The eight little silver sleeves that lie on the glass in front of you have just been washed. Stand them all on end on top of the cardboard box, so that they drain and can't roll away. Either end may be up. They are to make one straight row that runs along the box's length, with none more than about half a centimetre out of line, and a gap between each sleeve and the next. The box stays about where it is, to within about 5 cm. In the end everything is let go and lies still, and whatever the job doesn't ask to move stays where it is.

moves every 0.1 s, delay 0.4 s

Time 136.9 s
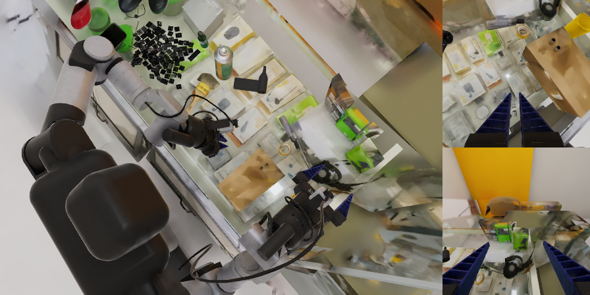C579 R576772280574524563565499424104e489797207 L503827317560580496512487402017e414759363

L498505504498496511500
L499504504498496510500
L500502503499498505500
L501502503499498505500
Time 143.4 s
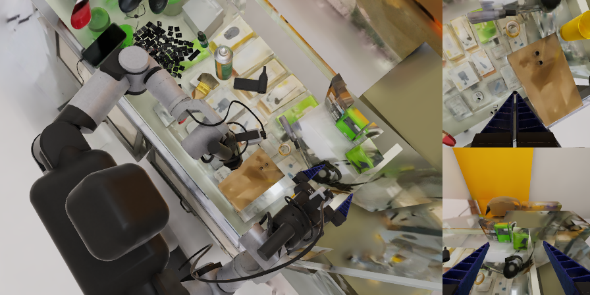C579 R576772280574524563565499424104e489797207 L513822305539592498521489403007e441753352

L508499489501504490495
L507500490501504490495
L508500491501504488495
L505502491501504490495
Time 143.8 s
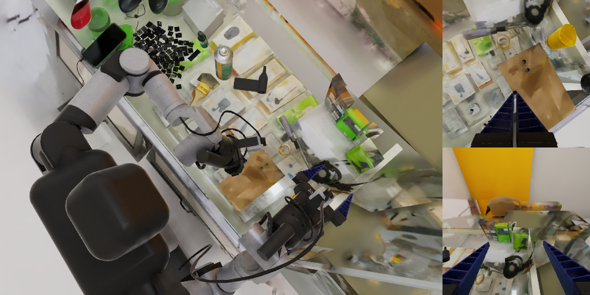C579 R576772280574524563565499424104e489797207 L517820301550587498515489402007e441755352

L504503493502503490495
L505502494502503489495e487519498
L503503492501504490495
L501502495500502495495
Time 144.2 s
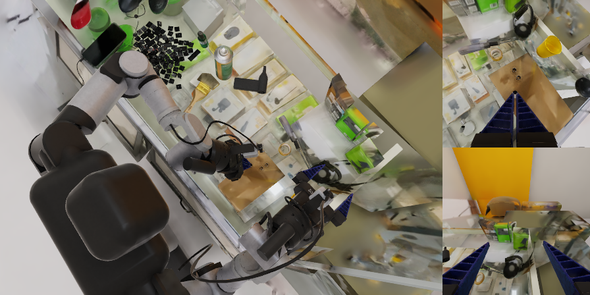C579 R576772280574524563565499424104e489797207 L521820297566575496507488401007e437760352

L501503496500502495495
L504501497501503490495
L502504497501503491495
L500504498501502495495
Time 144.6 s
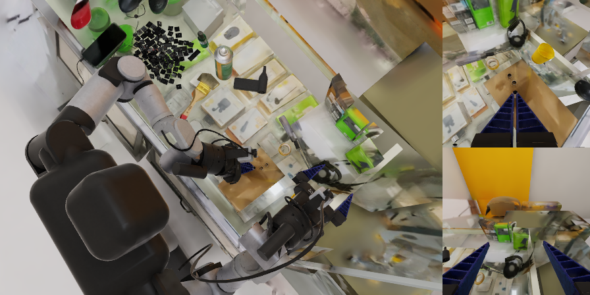C579 R576772280574524563565499424104e489797207 L523821295576565494501490400007e433767352

L502503499501502493495
L503502498501503490495
L501506499501503491495
L500504500501502494495
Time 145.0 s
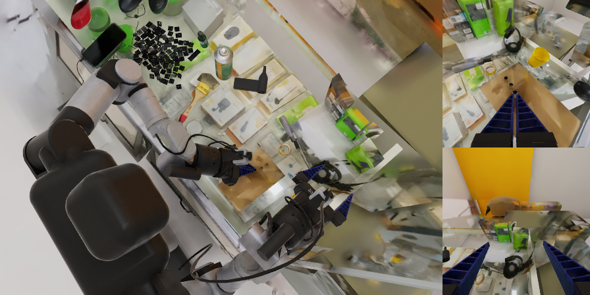C579 R576772280574524563565499424104e489797207 L525821294583556492495492400007e428771351

L500504500501502493495
L502503499502503489495
L501506500501503491495
L501505500501502492495
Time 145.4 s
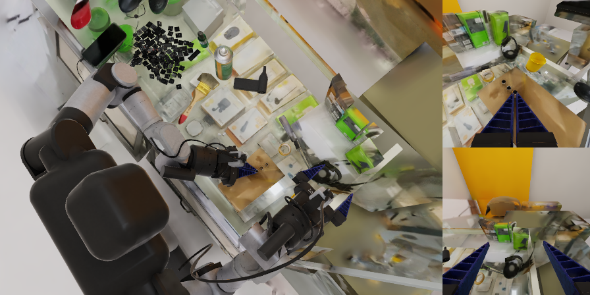C579 R576772280574524563565499424104e489797207 L526822293589544489490494401007e423776350

L502503501501502491495e480518487
L501505500500502494495e484515489
L501506503
L501501502500500499514
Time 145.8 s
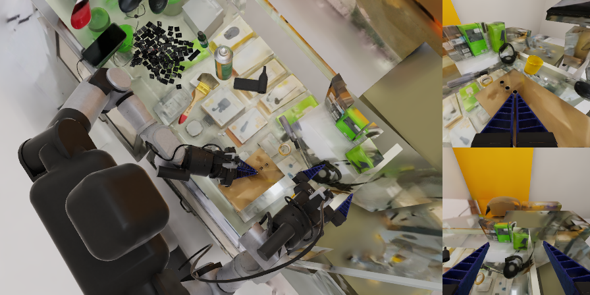C579 R576772280574524563565499424104e489797207 L526823292594532485485498401007e417781348

L501499501
L501499501500500499513
hold
hold
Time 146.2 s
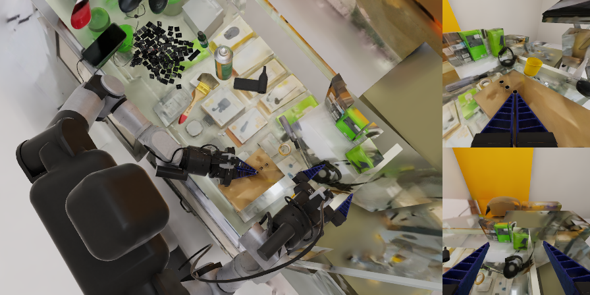C579 R576772280574524563565499424104e489797207 L526825292595525483483500402007e412785345

L502498500
hold
hold
hold
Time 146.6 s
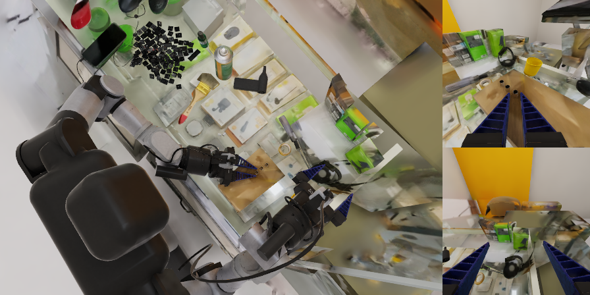C579 R576772280574524563565499424104e489797207 L526825292595524483482501402022e411786345

hold
L498496501500500501500
L495492501501500502500
L491488502502500507500
L488487503502501511500
L490487505502502508500
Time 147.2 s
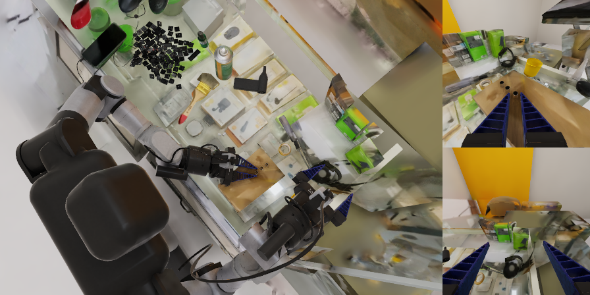C579 R576772280574524563565499424104e489797207 L527824292595524483483500402022e412785346

L490493507502502506500
L489497509502501506500
L490497509502501506500
L492498507501501505500
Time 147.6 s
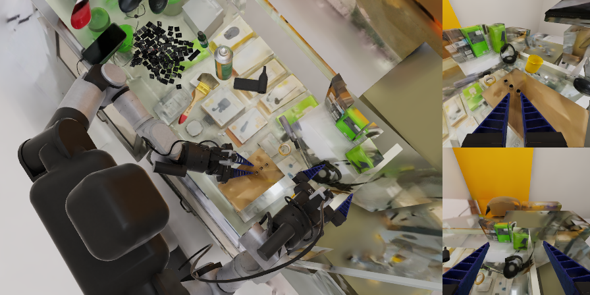C579 R576772280574524563565499424104e489797207 L523820294592535484483500401022e415777352

L493499508501500505494
L491501510502500506494
L491501511502501506500
L491502511502501507500
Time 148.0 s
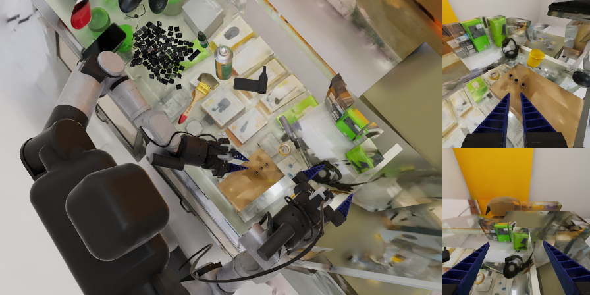C579 R576772280574524563565499424104e489797207 L519819298588544484482501402022e416769357

L493501508501501505500
L493501508501501505500e496492504
L491504510502501506500e496490505
L492502512501500506500
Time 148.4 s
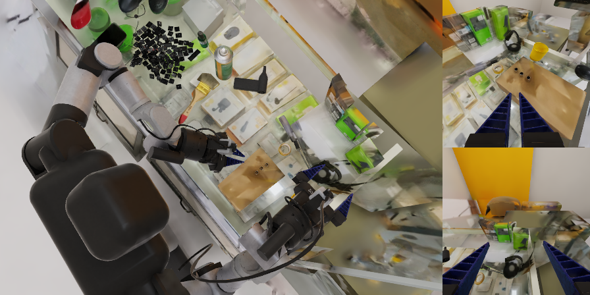C579 R576772280574524563565499424104e489797207 L516819302585551485482501402017e416763360

L491503511501501506500
L493502509502501505500
L493503509502500506500
L492504510501500506500
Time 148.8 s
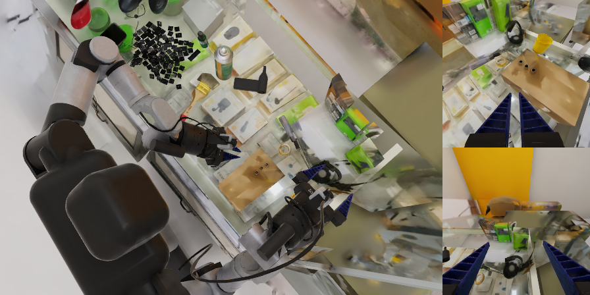C579 R576772280574524563565499424104e489797207 L513820307579559485481501402017e415757363

L492504512502501506500
L491505512502501506500
L494503510501500505500
L493505510501500506500
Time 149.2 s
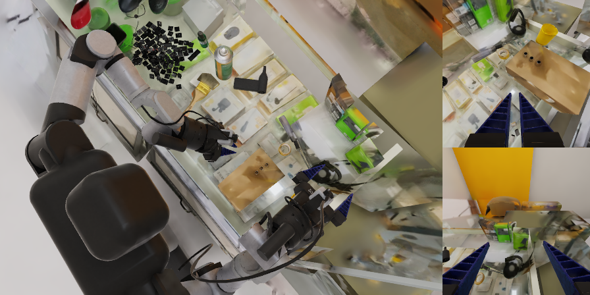C579 R576772280574524563565499424104e489797207 L510821311574566486480501402017e416751365

L493505511502501507500
L492506512502501508500
L493505511502500507500e501495500
L494506511502500508500e503496500
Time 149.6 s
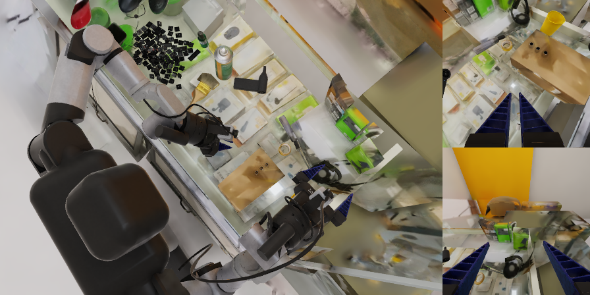C579 R576772280574524563565499424104e489797207 L507823315568572487480502402017e416747366

L493508511502500509500
L494506511503501509500
L494507509502501510500
L496506509502500510500
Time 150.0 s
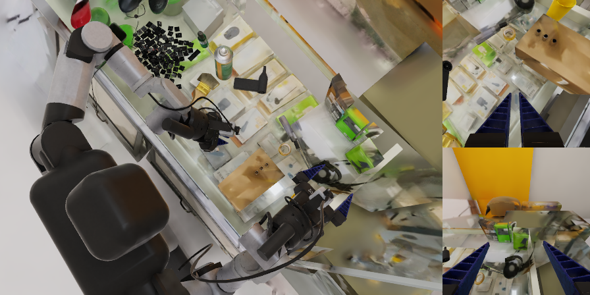C579 R576772280574524563565499424104e489797207 L504826320559580488478502402017e418742366

L496506508502500509500
L496506507503501509500
L496506506503500510500
L498505505502500509500
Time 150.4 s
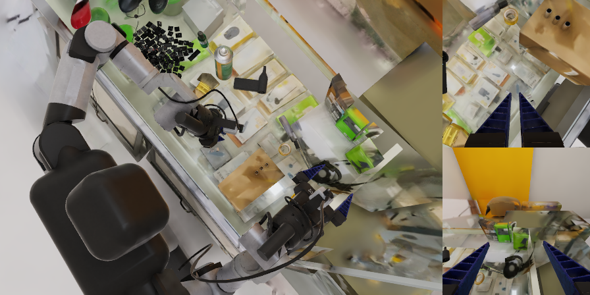C579 R576772280574524563565499424104e489797207 L501829323546588491477502403017e422739365

L499503504501500505500
L498504504501500506500
L497506503502501509500
L499505503502501508500
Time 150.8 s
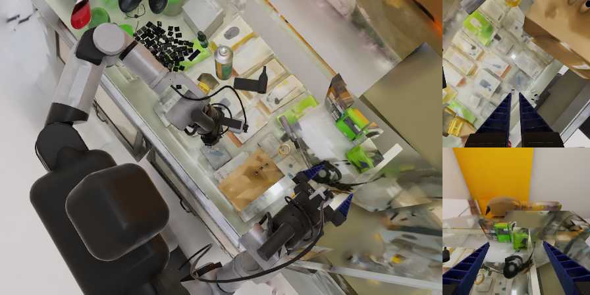C579 R576772280574524563565499424104e489797207 L499831326534594494477502403017e428738363

L499503503501500506500
L498503503502500507500
L498504502502501508500
L499505502502501509500
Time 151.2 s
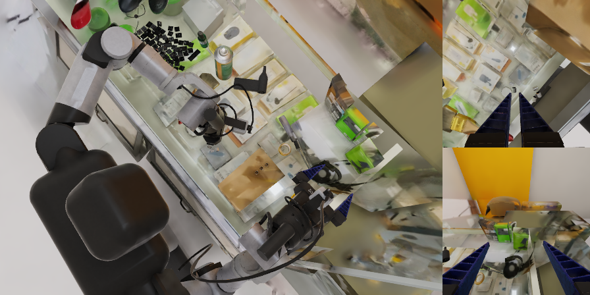C579 R576772280574524563565499424104e489797207 L499833327524597495476501403017e433738360

L499503503502500506500
L499503502502500507500
L497505502502500511500
L500504502502500509500
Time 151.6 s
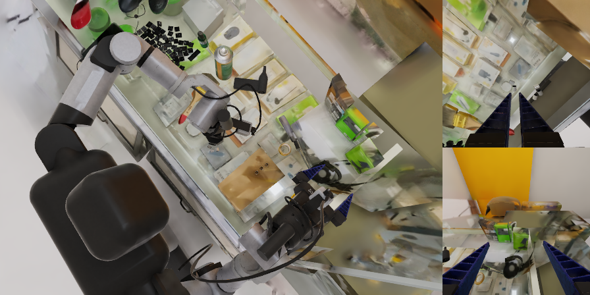C579 R576772280574524563565499424104e489797207 L498834327513599498474501403017e439739357

L500503503502500510500
L499504502503500513500
L500504502503500511500
L500504503502500509500
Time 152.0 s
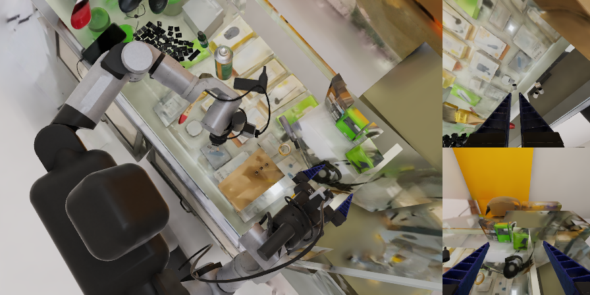C579 R576772280574524563565499424104e489797207 L497836328500600501474501403017e446740351

L500502503501500505500
hold
hold
hold
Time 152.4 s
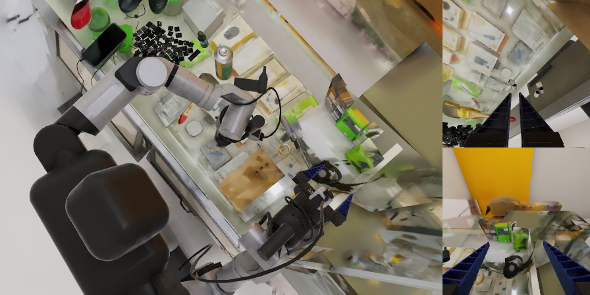C579 R576772280574524563565499424104e489797207 L497837328486599504473500404017e453743344

hold
L499502500
L499504500500499500500
L499505499
L499506499
L499506499
L499506500
